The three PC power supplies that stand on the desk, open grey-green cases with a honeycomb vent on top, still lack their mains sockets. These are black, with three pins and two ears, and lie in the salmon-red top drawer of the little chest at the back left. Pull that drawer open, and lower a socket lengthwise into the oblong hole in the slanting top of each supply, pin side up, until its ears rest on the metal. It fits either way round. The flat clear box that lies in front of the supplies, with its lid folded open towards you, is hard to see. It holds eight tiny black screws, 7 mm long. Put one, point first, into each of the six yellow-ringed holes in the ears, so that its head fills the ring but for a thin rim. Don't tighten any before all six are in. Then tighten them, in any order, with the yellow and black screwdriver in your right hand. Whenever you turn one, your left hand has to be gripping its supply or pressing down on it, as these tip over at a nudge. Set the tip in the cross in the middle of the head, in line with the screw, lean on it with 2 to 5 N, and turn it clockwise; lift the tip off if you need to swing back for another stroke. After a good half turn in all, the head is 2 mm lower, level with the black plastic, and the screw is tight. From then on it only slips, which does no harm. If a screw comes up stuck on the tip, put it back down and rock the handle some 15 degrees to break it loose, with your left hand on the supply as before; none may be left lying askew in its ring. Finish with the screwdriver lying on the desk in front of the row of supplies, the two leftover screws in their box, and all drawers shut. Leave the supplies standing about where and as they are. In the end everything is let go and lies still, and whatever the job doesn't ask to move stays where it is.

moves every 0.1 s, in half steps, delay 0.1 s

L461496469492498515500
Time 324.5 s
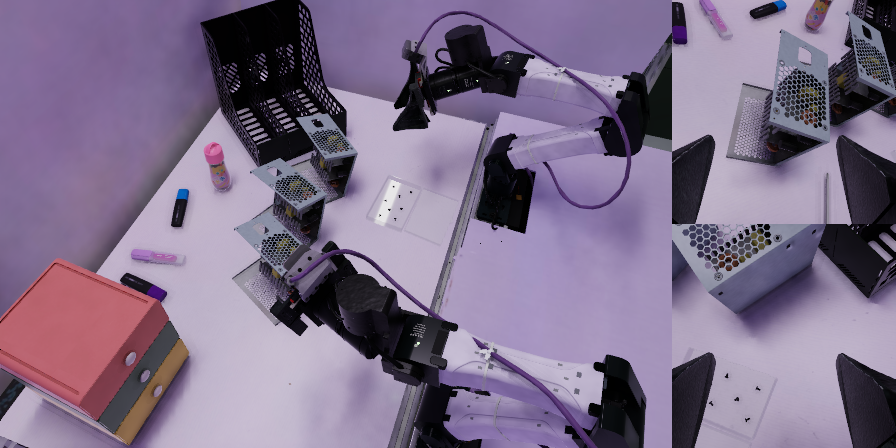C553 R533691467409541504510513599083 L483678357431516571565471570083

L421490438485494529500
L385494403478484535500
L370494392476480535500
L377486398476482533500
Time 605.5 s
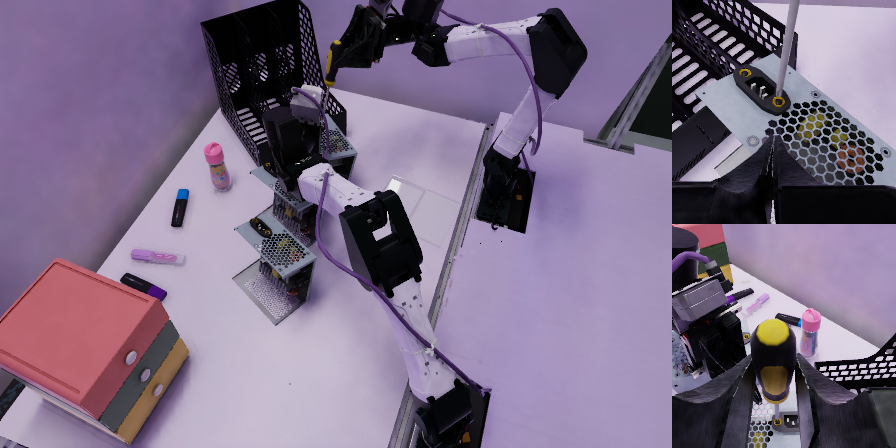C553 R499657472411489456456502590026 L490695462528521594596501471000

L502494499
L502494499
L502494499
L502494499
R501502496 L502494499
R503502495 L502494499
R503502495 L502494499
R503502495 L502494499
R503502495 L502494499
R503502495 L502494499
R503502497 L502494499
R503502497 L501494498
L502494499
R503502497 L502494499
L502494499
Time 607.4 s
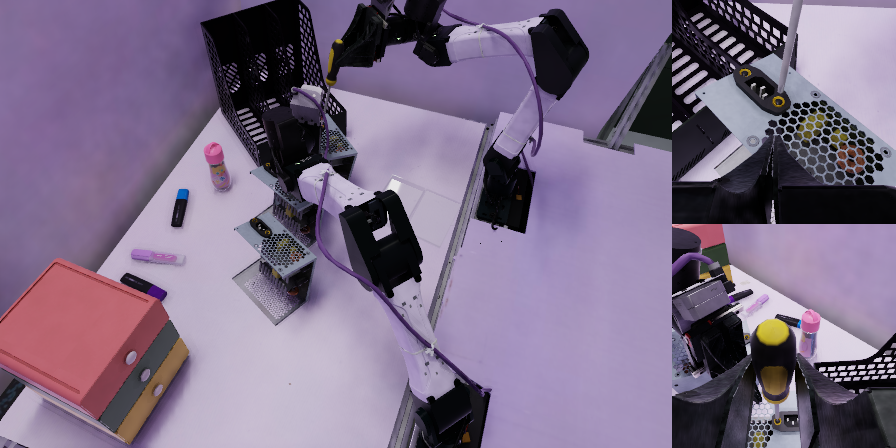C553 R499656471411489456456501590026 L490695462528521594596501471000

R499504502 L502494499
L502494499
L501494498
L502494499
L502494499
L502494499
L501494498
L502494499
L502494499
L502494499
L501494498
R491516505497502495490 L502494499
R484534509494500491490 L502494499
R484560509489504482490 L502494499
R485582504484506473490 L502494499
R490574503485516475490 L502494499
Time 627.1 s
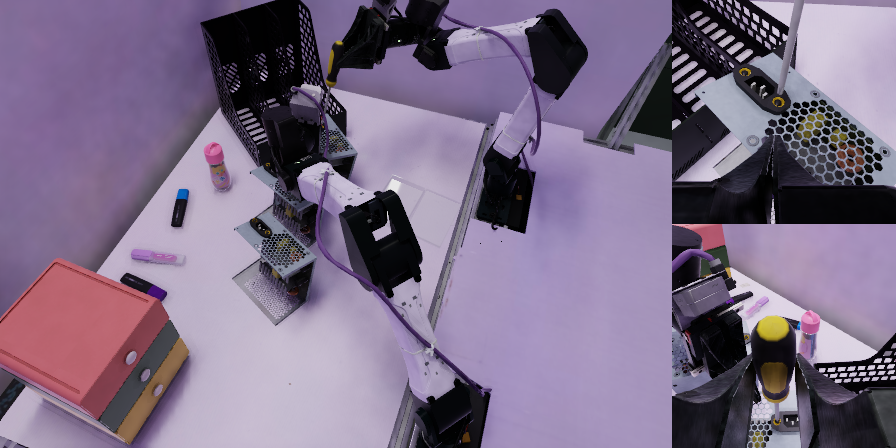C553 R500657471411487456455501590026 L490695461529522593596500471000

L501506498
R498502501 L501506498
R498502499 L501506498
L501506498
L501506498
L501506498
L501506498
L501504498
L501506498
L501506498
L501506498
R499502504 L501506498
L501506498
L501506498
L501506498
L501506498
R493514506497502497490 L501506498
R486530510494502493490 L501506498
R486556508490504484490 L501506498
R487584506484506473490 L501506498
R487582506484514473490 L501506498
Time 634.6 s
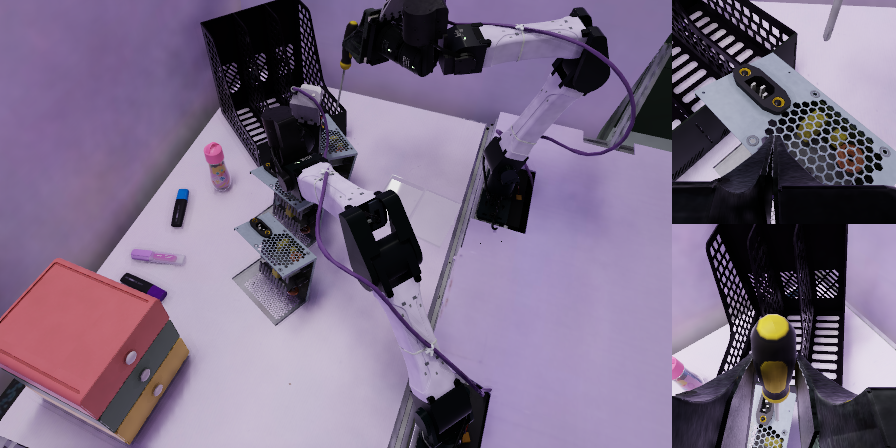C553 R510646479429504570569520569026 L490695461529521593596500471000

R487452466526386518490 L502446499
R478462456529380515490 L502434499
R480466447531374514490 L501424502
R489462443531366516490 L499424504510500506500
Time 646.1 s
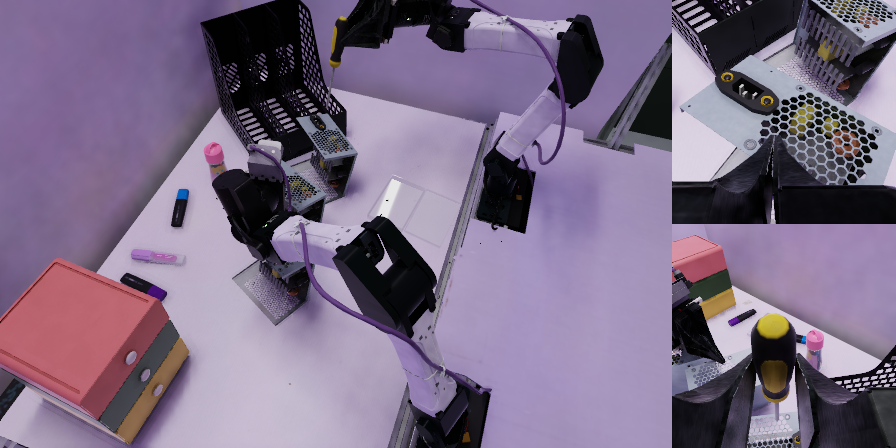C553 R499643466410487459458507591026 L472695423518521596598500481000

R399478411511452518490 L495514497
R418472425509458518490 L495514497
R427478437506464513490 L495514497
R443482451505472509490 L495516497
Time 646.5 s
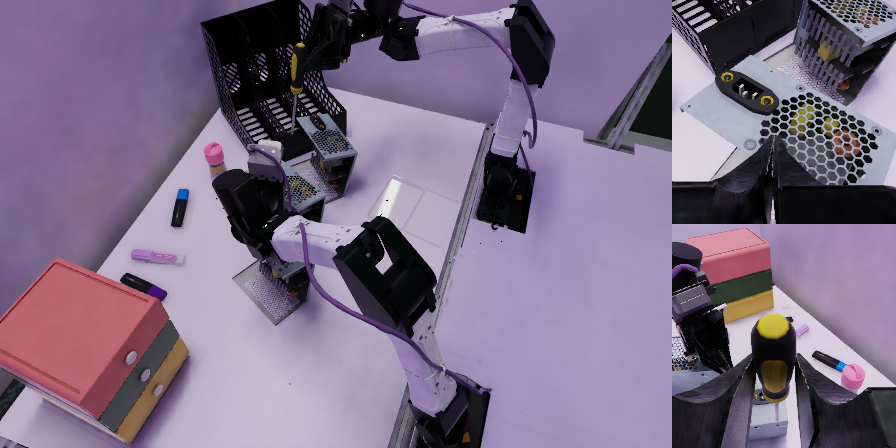C553 R481647453423487438437503578026 L472695423518521596598500481000

R454478459502478508490 L495516497
R466476466502482508490 L495516497
R469474471502484508490 L495516497497496497500
R473478476502486508490 L495516497497496497500
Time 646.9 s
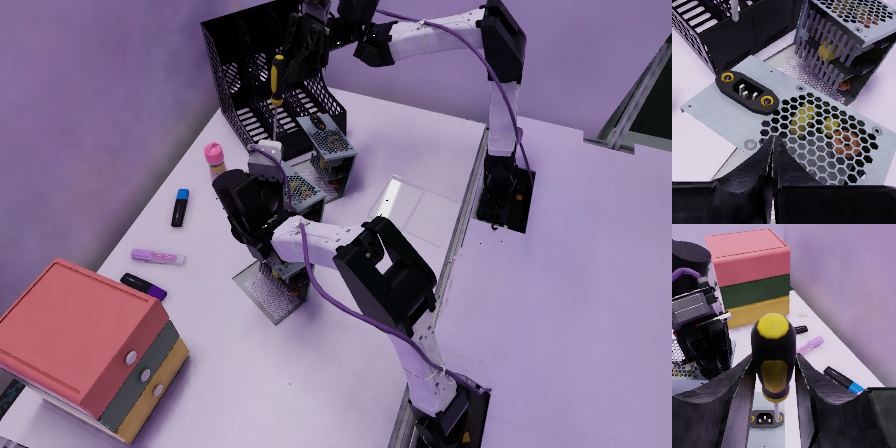C553 R472649446431486429428501569026 L472695423518521596598501481000

R473484478502488508490 L497516497497496497500
R481496482500492508490 L497516497495496495500
R486504485500496506490 L497516497495496495500
R493508489499498502490 L499516496495496495500
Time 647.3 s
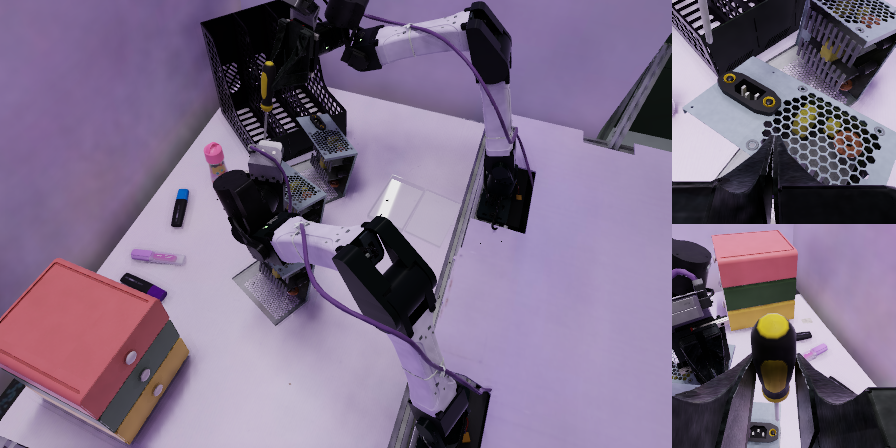C553 R468651443435486425425498566026 L472695424518520596598502481000

R495514491498498499490 L497516497495496495500
R497514495 L499516496494496493500
R497514497497500495490 L499516496494496493500
R496512499497500495490 L499516496494496493500
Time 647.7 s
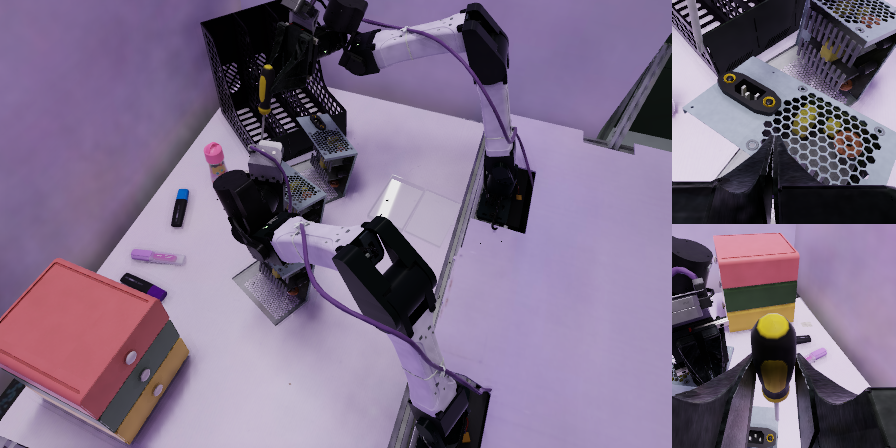C553 R468651443436485425424497565026 L472695424518520596598502481000

R498508499497500495490 L497516497494496493500
R498506499497500495490 L499516496494496493500
R498506499497500495490 L499516496494496493500
R498506499497500495490 L497516497495496495500
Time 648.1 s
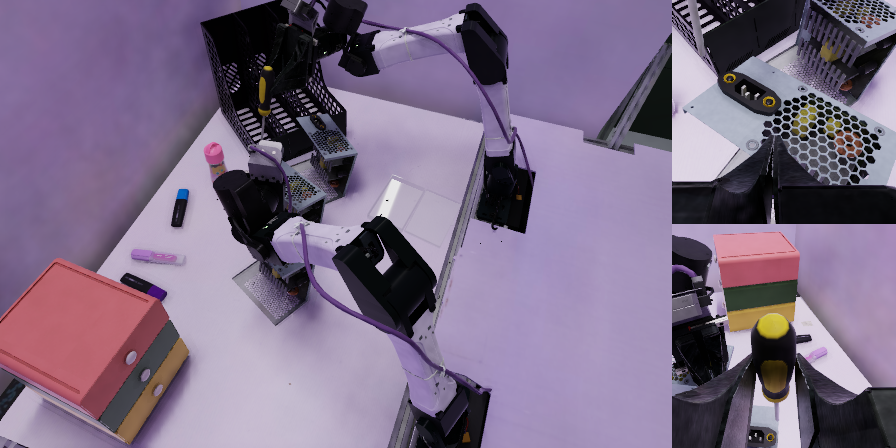C553 R468652443436485425424497565026 L472695424518520596598502481000

R498506499 L499516496494496493500
R498504501 L499516496494496493500
L499516496494496493500
L497516497494496493500
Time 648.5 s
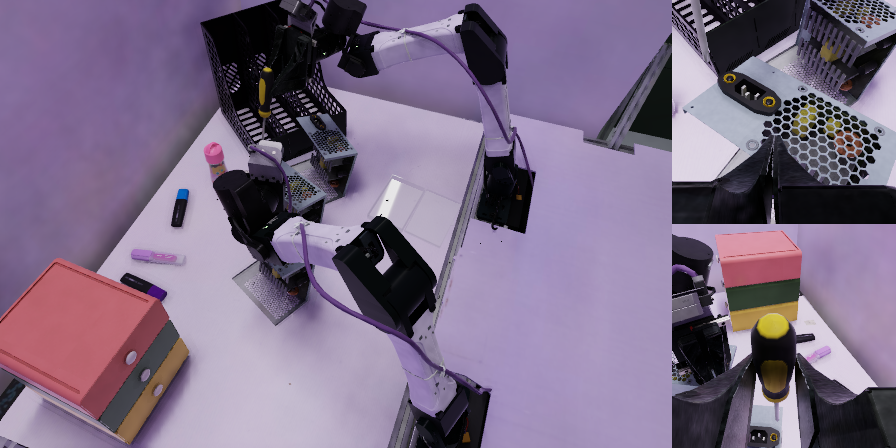C553 R468652442436485425424499565026 L472695424518520596598502481000

L497516497494496493500
R505506505 L497516497494496493500
R508512506 L499516496494496493500
R512514507 L497516497494496493500
R515504508 L499516496494496493500
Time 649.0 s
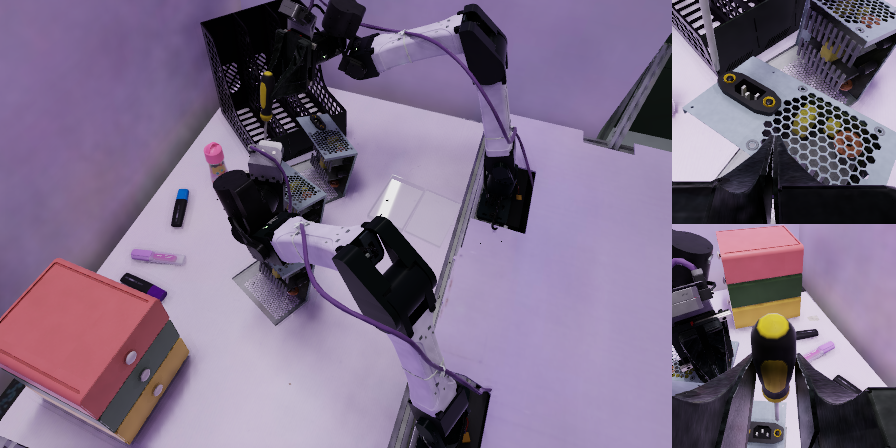C553 R468656442435486425424503565026 L472695424518520596598502481000

R517492510504502507490 L497516497494496493500
R515488510505502509490 L499516496494496493500
R513486509505502509490 L497516497494496493500
R512480507505502511490 L497516497494496493500
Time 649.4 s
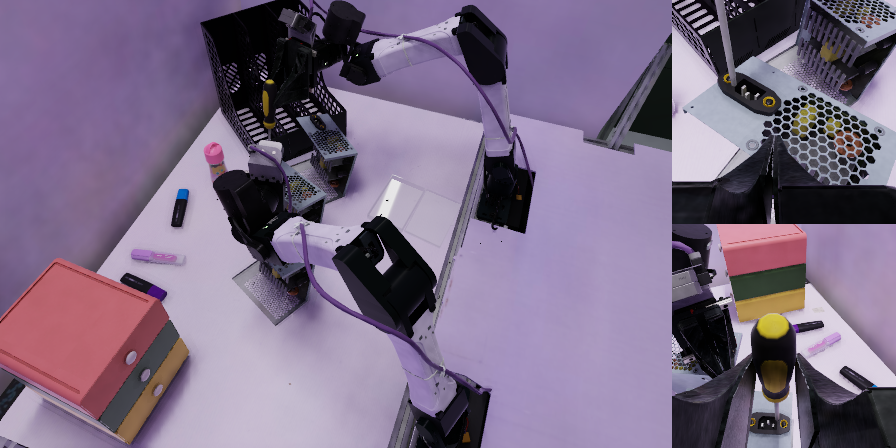C553 R469659442435487425424504565026 L472695424518520596598502481000

R512480507505502509490 L499516496494496493500
R510480508505502509490 L499516496494496493500
R510480508505502509490 L499516496494496493500
R510480508505502509490 L499518496494496493500
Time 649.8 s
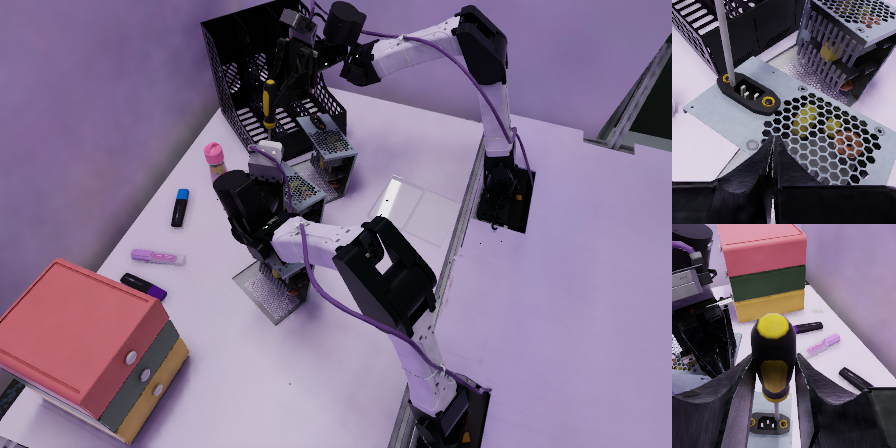C553 R469659442435487425424504565026 L472695424518520596598502481000

R510480508504502507490 L499516496494496493500
R510480508504502507490 L497518497494496493500
R508480508504502507490 L499518496494496493500
R507480504503500505490 L499518496494496493500
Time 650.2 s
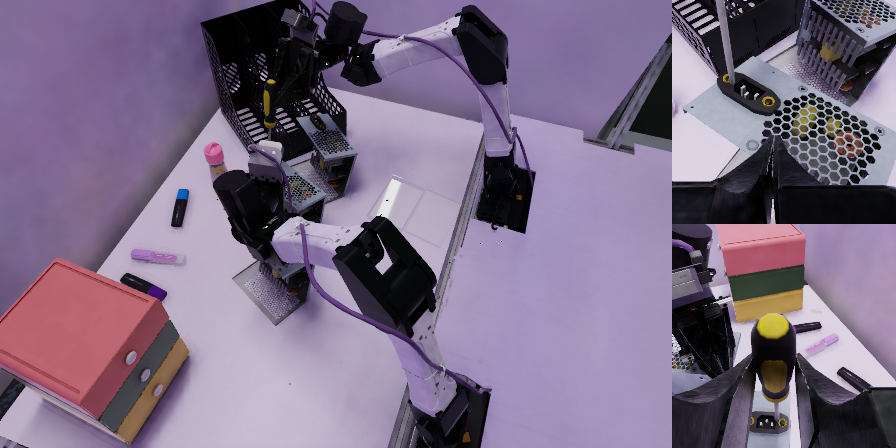C553 R469659443435486425424502565026 L472695424518520596598502481000

R507482502503500505490 L499518496494496493500
R506488498 L499518496494496493500
R503494495 L499518496494496493500
R501500496 L499518496494496493500
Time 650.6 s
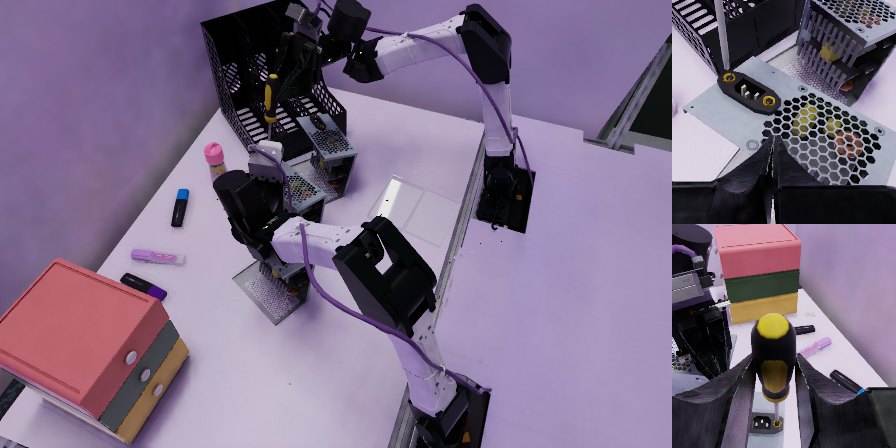C553 R470656443435486426425499566026 L472695424518520596598502481000

R499502496 L499518496494496493500
L497518497494496493500
L499518496494496493500
L499518496494496493500
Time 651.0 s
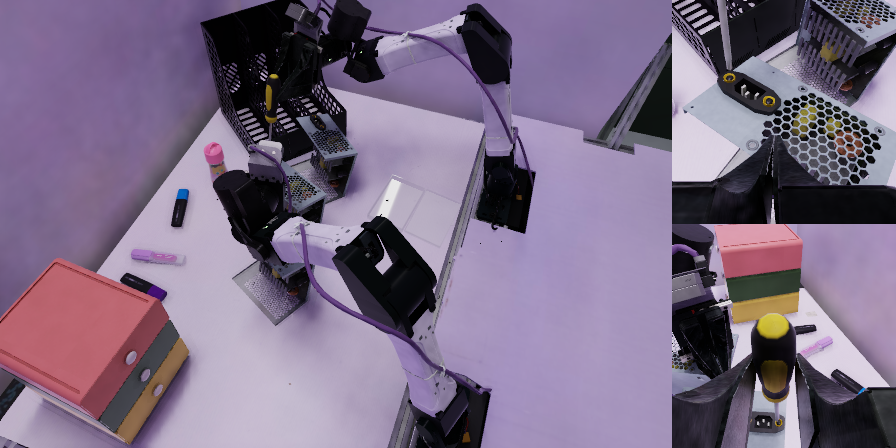C553 R470657443435486425425500566026 L472695424518520596598502481000

L499518496494496493500
L499518496494496493500
R496500501 L499518496494496493500
R495500503 L499518496494496493500
R495500503 L499518496494496493500
R494500502 L499518496494496493500
R494500502 L499518496494496493500
R494500502 L499518496494496493500
R494502502 L499518496494496493500
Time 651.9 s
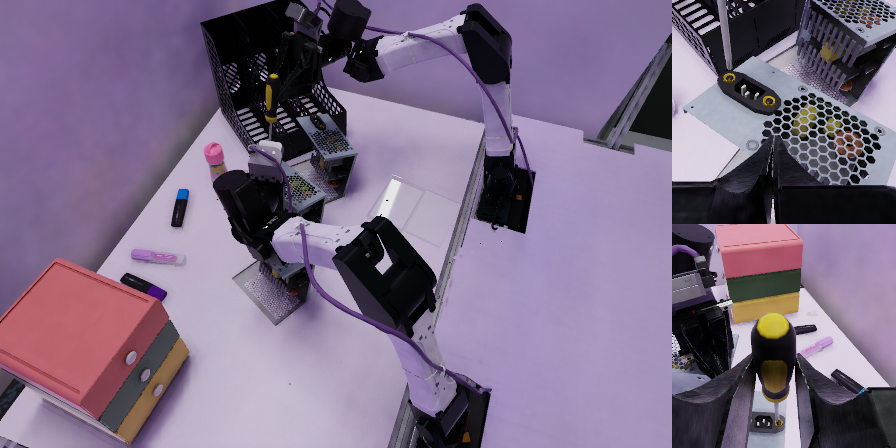C553 R470656443435486425424499566026 L472695424518520596598502481000

R496506501 L499518496494496493500
R496510501 L499520496494496493500
R496510501 L499518496494496493500
R496510501 L499520496494496493500
R496510501 L499520496494496493500
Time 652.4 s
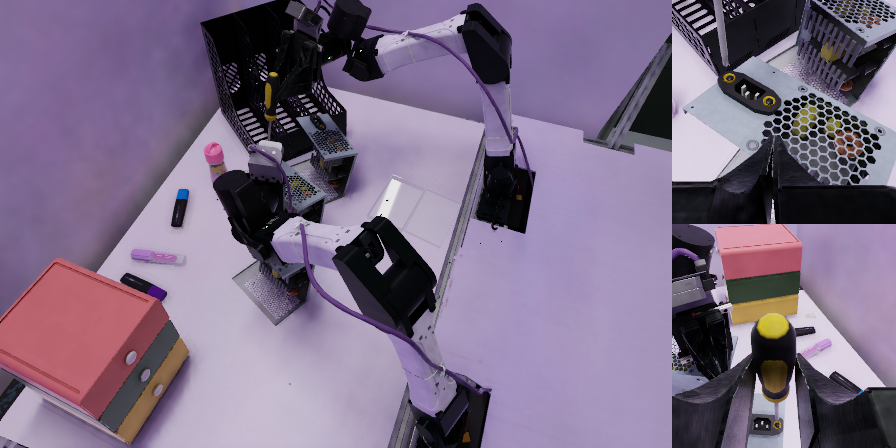C553 R470656443435486425424499566026 L472695424518520596598502481000

R498506501 L499520496494496493500
L499520496494496493500
L499520496494496493500
L499520496494496493500
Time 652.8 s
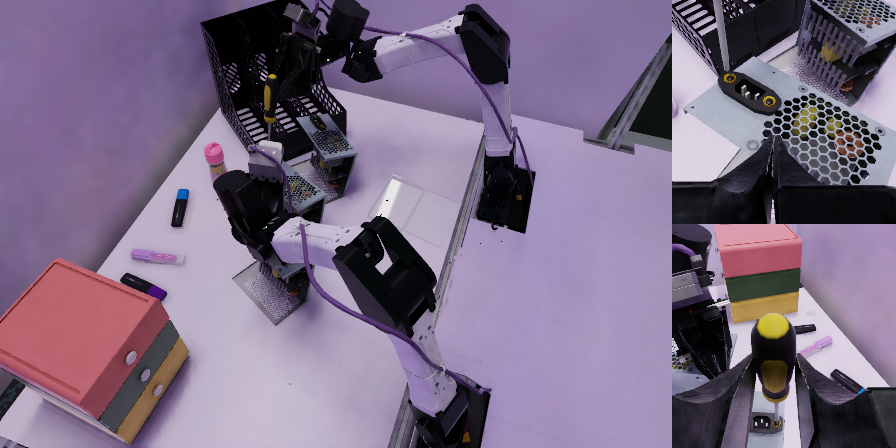C553 R470657443435486425424500566026 L472695424518520596598502481000

L499520496494496493500
L499518496494496493500
L499518496494496493500
L499518496494496493500
L499520496494496493500
L499520496494496493500
L499518496494496493500
L499520496494496491500
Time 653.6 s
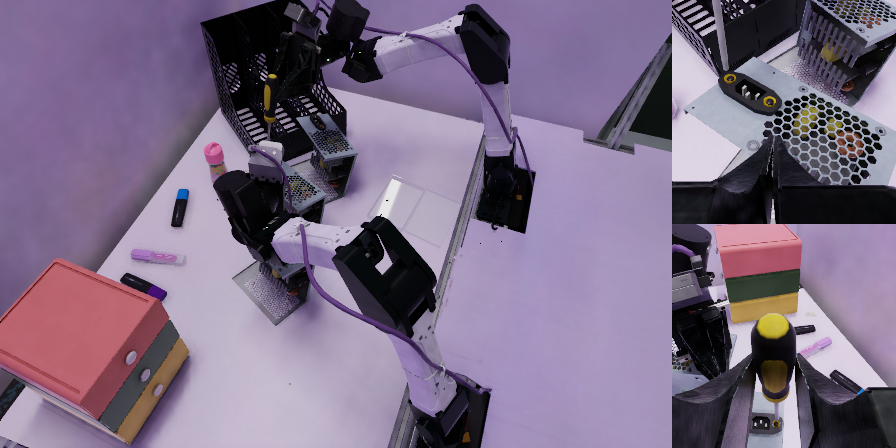C553 R470657443435486425424499566026 L471695424518520596598503481000

L499518496494496491500
L499520496492496492500
R502502501 L499520496492496492500
L499520496494496491500
L499520496494496491500
L499518496494496493500
L499518496494496491500
R502504499 L499518496492496492500
L499518496492496492500
L499518496494496491500
L499518496494496491500
L499518496494496491500
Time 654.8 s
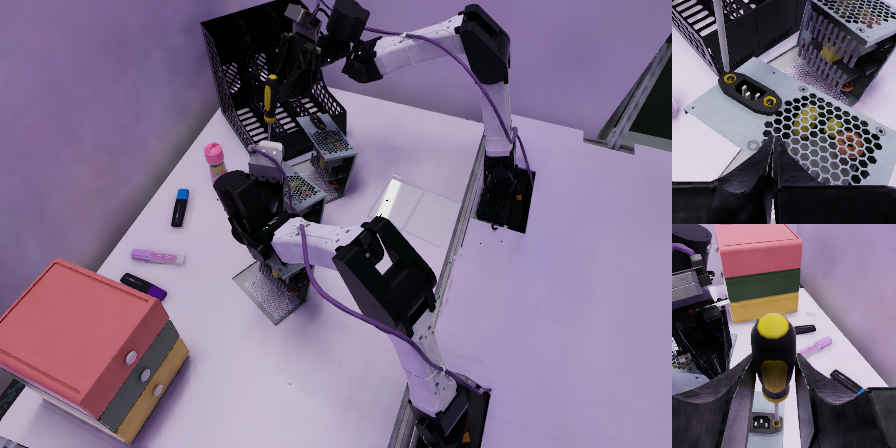C553 R470657443435486425424499565026 L471695424518520596598503481000

L499518496492496492500
L499518496494496491500
R496510501499500496490 L499518496494496491500
R490524503498500494490 L499518496494496491500
R487554497495502483490 L499518496492496492500
R486584493494504471490 L499518496492496492500
R482588494494514469490 L499516496494496491500
R481580497494526469490 L499516496494496491500
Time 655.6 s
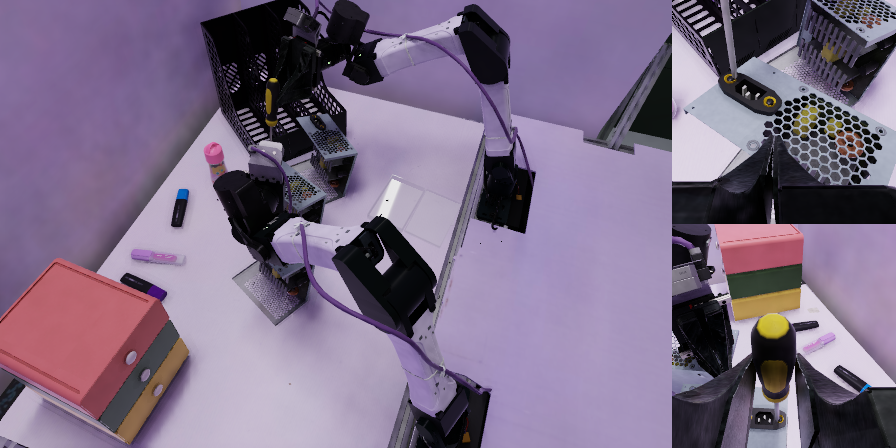C553 R470659443435487426425501566026 L471695424518520596598503481000

R480586501493540465490 L499516496494496491500
R480588503494550462490 L499516496494496491500
R480592503493554460490 L499516496494496491500
R483598505495556458490 L499516496494496491500
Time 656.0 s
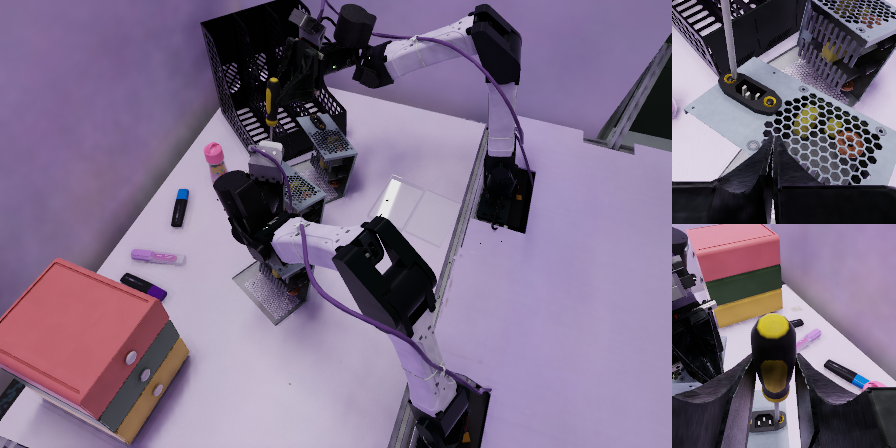C553 R470659444423486437436505577026 L471695424518520596598503481000

R485604506496558455490 L499516496494496491500
R488606507498558455490 L499516496494496491500
R489610507498558453490 L499516496494496491500
R492614508500558452490 L499516496494496491500
